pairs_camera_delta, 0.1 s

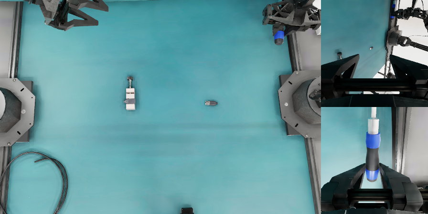R 364 -228 793, -1 25 97, 99 10 -2, 25. L -150 -218 608, 83 8 55, 55 -19 -81, 63. Camera 784, 0 -20 -98

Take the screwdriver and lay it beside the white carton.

R: position x=+1 y=+1 z=+1 rotation rx=-0.3 ry=+0.2 rz=+0.3 grip=-25 | L: grip=+1
